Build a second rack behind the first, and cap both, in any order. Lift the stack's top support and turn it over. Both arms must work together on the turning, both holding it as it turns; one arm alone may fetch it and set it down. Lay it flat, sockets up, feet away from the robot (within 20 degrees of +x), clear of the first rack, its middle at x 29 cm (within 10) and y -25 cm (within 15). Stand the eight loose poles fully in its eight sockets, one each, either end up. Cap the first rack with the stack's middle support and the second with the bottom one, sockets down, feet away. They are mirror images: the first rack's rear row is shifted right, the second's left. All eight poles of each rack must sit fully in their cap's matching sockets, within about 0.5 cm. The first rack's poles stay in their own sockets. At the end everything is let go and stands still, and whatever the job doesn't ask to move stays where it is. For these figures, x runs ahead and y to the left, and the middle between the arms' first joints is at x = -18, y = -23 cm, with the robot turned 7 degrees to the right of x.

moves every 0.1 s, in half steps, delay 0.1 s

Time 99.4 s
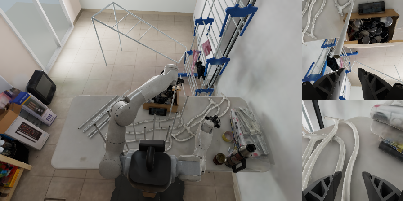C556 R648830423559555559571500429036e580788314 L536715434517584551402508520022e465674350

L350528535470466476500e406498510
L333540526463462468500e395504505
L323554516459460461500e382510499
L319564502456456456500e373520492
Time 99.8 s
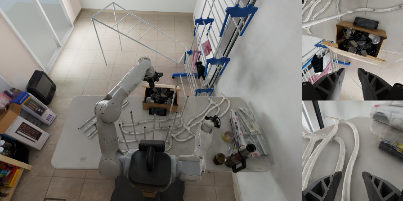C556 R648830423559555559571500429036e580788314 L505722440526590534405530491022e445675351

L328570485455454450500e370530482
L335580470454454443500e371540472
L349584457454452439500e375550463
L367584449453452435500e383560456
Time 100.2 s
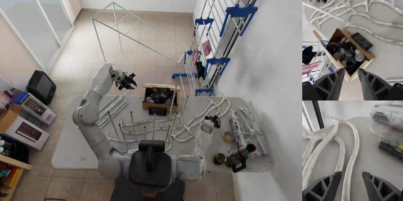C556 R648830423559555559571500429036e580788314 L469737437553583517434554448022e419682347

L388580444457452433500e395566449
L403578443458454434500e406572445
L420570444461456432500e422574443
L432568449464458437500e436572444
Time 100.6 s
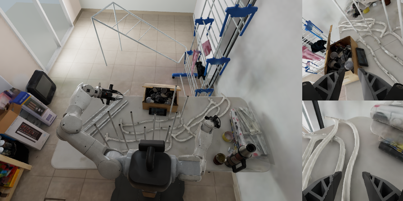C556 R648830423559555559571500429036e580788314 L446752426583553520487552416022e397696336

L445562453470464443500e449568446
L458550459476468449500e461560451
L468544465479474459500e472550459
L480530477485480469500e480536470
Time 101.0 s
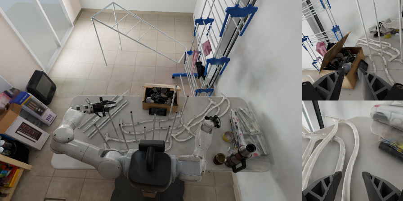C556 R648830423559555559571500429036e580788314 L435764417591523535528531409022e387709326

L489516488490490483500e490520483
L497506495496496493500e496508493
hold
hold
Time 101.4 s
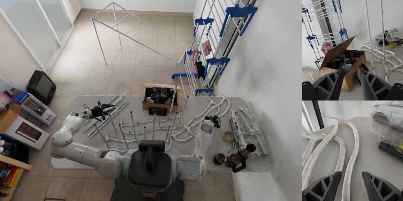C556 R648830423559555559571500429036e580788314 L433767415590515540537522410022e385713322

hold
hold
L473512501499494503500e497506490
L405552499493478511500e488524470
L326606489483460519500e482550448
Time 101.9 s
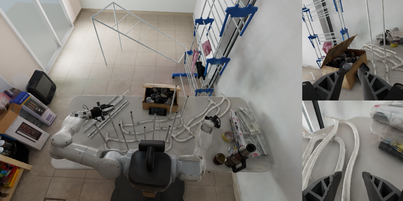C556 R648830423559555559571500429036e580788314 L428769415588517544540521411022e384715320

L278656463475448521500e482576437
L274696427466444522500e488594435
L309724392455448519500e499602443
L367714385456460511500e510600462
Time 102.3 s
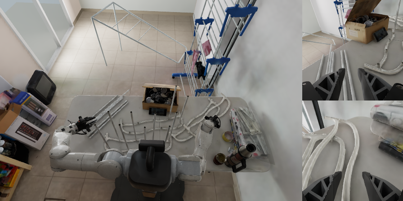C556 R648830423559555559571500429036e580788314 L386805403564541565567511426022e381730309

L421674398466472508500e516582479
L461608435478484506500e512548489
L483540475490494503500e505518497
L493504500
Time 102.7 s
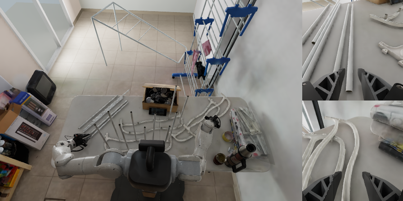C556 R648830423559555559571500429036e580788314 L372836385551559563578500438022e383745303

L497498502
hold
hold
L500512504
L502522508
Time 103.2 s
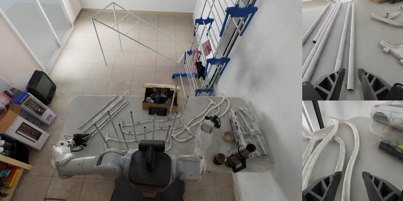C556 R648830423559555559571500429036e580788314 L371837385550559563578501438022e384746303

L504516507
L501514506501502497500
L504522507
L501518506
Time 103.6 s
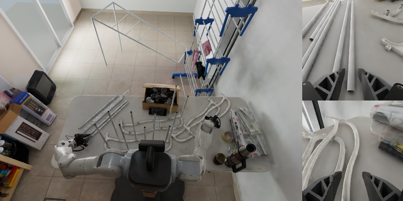C556 R648830423559555559571500429036e580788314 L372841386551558563578500437022e386752305

L498512504
L498518501
L500522500
L498520501
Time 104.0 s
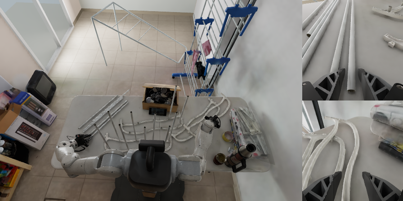C556 R648830423559555559571500429036e580788314 L372844387551558563578499437022e388757307

L500512500
hold
L499502498498500501478
L499502498498500501478
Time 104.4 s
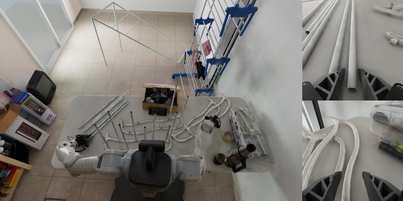C556 R648830423559555559571500429036e580788314 L372846387551558563578500437016e389759308

L501502497500500500489
L500502496500500500489
L499502498498500501489
L499486498
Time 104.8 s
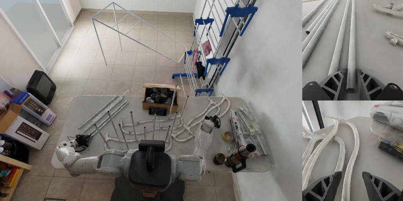C556 R648830423559555559571500429036e580788314 L372846387551558563578500437012e389758308

L499470498
L501434502
L505406504
L509396504
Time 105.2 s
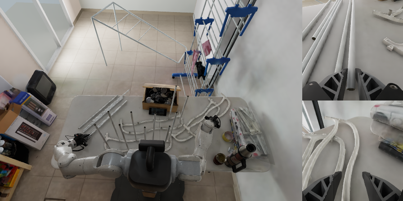C556 R648830423559555559571500429036e580788314 L371837387550559563579500438012e385747306

L514404501
L514450497
L510498490
L505506493
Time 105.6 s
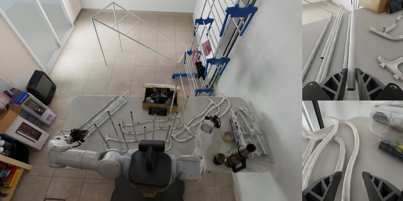C556 R648830423559555559571500429036e580788314 L372821387551559563578500437012e381724312

L502498503
L502498503
L502498503
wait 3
L500496504503502501490e500500500
L499492514503504505490e501496502
L496486525505506513490e500488504
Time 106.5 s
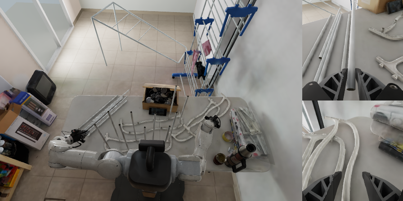C556 R648830423559555559571500429036e580788314 L372821388551559563577501436012e381724312

L495474544509508520490e502480508
L495462556514510524490e503474510
L492448567516512528490e504468511
L490434575521514532490e506464510
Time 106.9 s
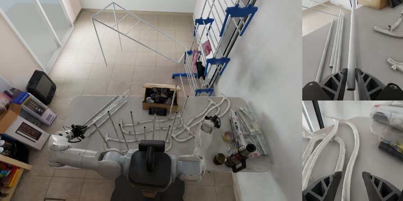C556 R648830423559555559571500429036e580788314 L371816397545562564572517432012e382720313

L489416585526514538490e507458508
L491398586531516542490e508452502
L493380585534518543490e510450497
L498364582538518543490e510448494
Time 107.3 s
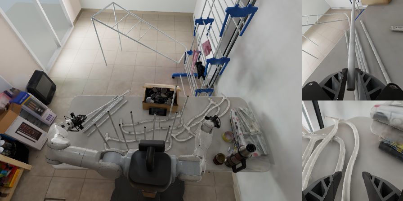C556 R648830423559555559571500429036e580788314 L368797414535560572554550432012e383712315

L504346576544518544490e513446486
L512336562545520543490e513446479
L521328548545520543490e515448473
L529326534546520540490e516450468
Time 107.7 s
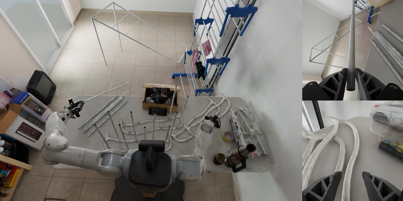C556 R648830423559555559571500429036e580788314 L369765429528545584522583448012e386701311

L538326518545522539490e517456465
L544338500542522538490e517460461
L548346487542522533490e517464458
L551364476537522529490e516470459
